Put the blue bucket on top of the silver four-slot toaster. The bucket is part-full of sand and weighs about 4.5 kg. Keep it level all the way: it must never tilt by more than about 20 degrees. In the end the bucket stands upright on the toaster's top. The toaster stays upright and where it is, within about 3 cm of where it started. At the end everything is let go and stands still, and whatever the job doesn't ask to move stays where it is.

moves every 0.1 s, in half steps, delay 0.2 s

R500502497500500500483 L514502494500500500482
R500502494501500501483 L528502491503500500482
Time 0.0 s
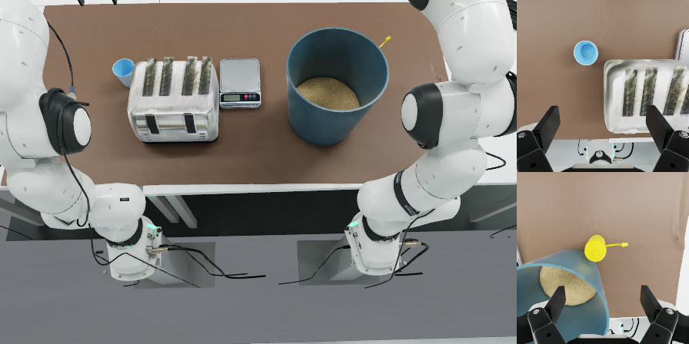C569 R596691453502600501600499499087e601649336 L397692443503600501600497501087e399649326

R503506486504498501483 L565506476504498498483
R504508479 L597510463507496498500
R505510466507496504500 L628514448510494498500
R506510453510496504500 L644514436513494498500
R509512439513494507500 L648516426516492498500
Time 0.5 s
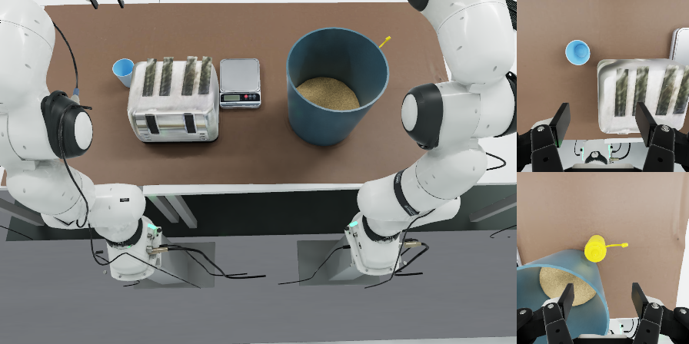C569 R596693452502600502600498499070e601648333 L412694441503600503600497501070e401648321

R508514428514492508500 L647516425518490498500
R508518416516490510500 L644518425520490497500
R507522412517490511500 L641520425521490495500
R507526409517490511500 L638522428521490495500
R507528409517490511500 L637522429523488497500
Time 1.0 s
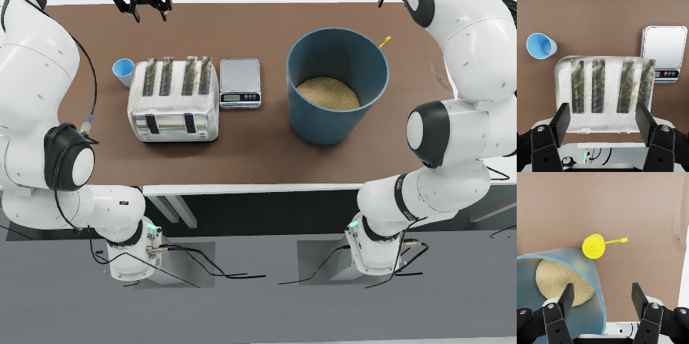C569 R598695445500600508600500502070e601647322 L439696432503599512600497504070e404648310

R505530411519490512500 L637520432523488497500
R505532414519490512500 L637518432523488497500
R505532416520490511500 L634518435523488497500
R503530419520490511500 L634516438523488497500
R500530425521490512500 L632516441524490498500
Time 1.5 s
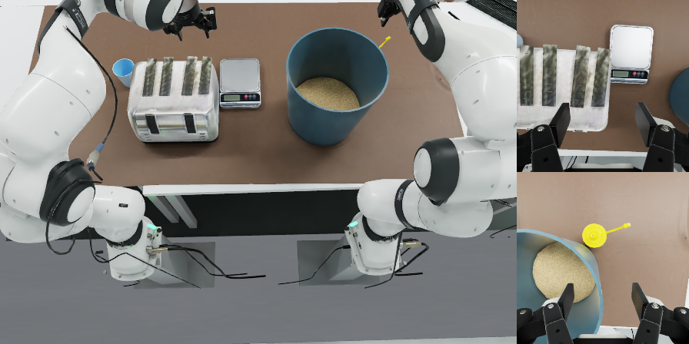C569 R600700432495599515600504506070e601648303 L468699420504597524599494509070e407649301

R498528429521490512500 L629514443524490498500
R497528436520490511500 L626514446524490501500
R496526441519490512500 L628514451524490501500
R493526449517490511500 L631516456521490501500
R492524456517490511500 L636518465520492500500
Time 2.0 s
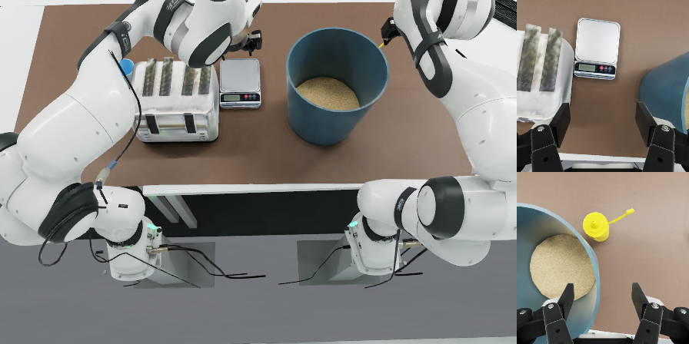C569 R602705422491597524599507511070e602652288 L496703408504593536599491513070e411650298

R489524462516490510500 L631518476516492498500
R488522466516492510500 L628518487511494497500
R487520473514492508500 L610520500507496496500
R487516479513494510500 L595524508504496496500
R485512483511494508500 L567524517
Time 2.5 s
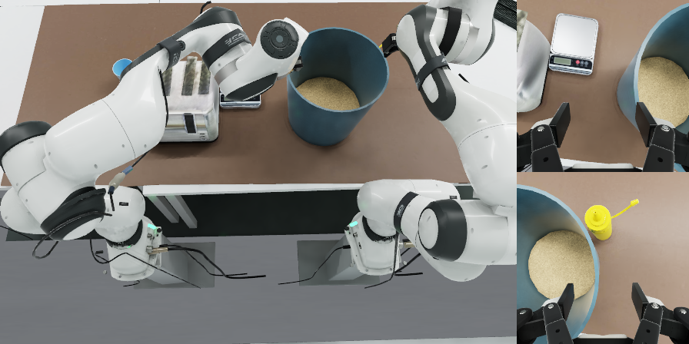C569 R602711418488595529599509514070e603655280 L519708398501588547598491516070e416650304

R487508488509494508500 L544522520
R487504490507494507500 L524512518
R487498490507496507500 L510500515
R487496490509496505500 L503492508
R489494492509496505500 L500488506
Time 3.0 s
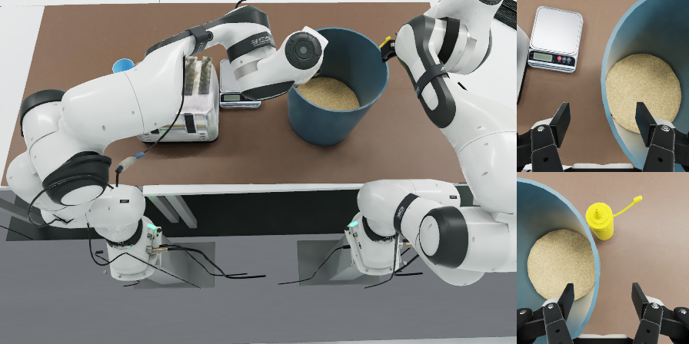C569 R602713417486594530598509515070e603656277 L528714400503589545598489516070e418650317

R488494489507496507500 L499486504
R491496489506496506500 L497488506
R494496489 L497490506
R497498494 L499496504
L499500504
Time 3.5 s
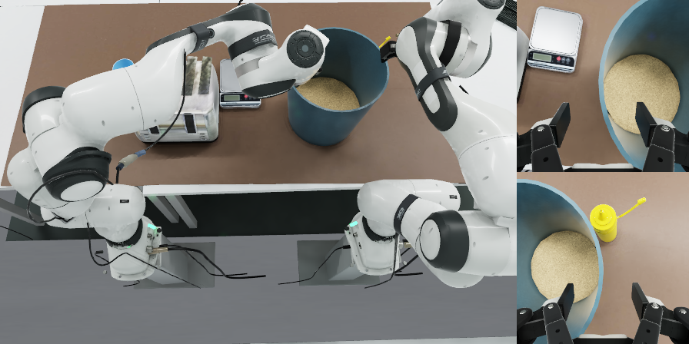C569 R601713416484593532598511517070e604657275 L528712400502588547598489517070e418650319

hold
R502502504
R502500504
R502500504
R502500504
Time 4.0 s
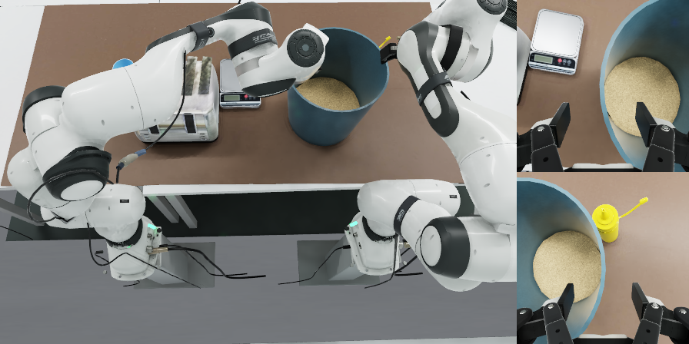C569 R600712415483593533598512517070e604658274 L528712401502588547598489517070e418650319

R502500504
R502500504
R502500504
R502500504
R500512508 L502510504
R497522514 L502522510
R493544521 L502542521
R489564529497500497500 L503564528
R486578529 L505580532
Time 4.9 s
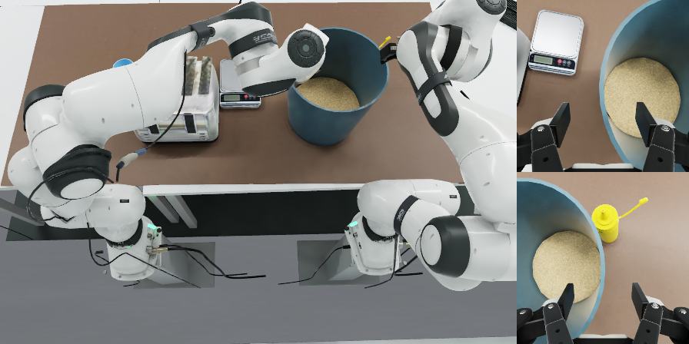C569 R600714416483593533598512517070e604658275 L528713402501588548598489517070e417650322

R485582530 L509588534
R484572526499500499469 L510582527498504496470
R485560522499500499469 L512572520498504496470
R489544514499500499470 L509554511500504497470
R490530510500500500486 L506540508501502499488
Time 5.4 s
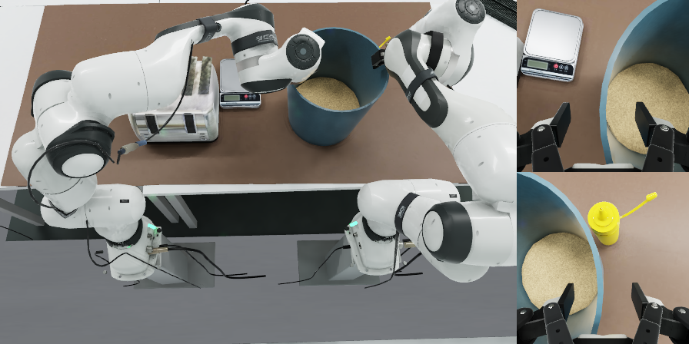C569 R599727421484593532598511517054e604655280 L528725410501588547598489518052e417652331

R493518507500500500461 L504526501501502499460
R493510504501498499461 L503516500501502499461
R494506503501498499461 L503512497501502499462
R493506502501498499477 L501510499503502500479
R504506501500500497490 L503510497503502500489
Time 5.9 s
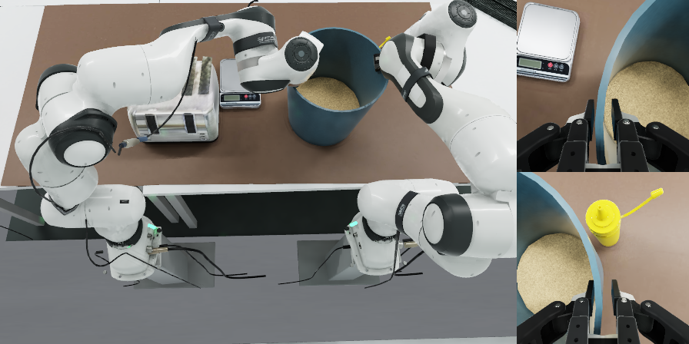C569 R597730422483593532598512517011e605654283 L528729411502589546598489518011e417653335

R504506501500500497490 L503510497503502500488
R504506501500500497490 L503510497503502500488
R504506501 L503510497
R504506501 L503510497
R504506501 L503510497
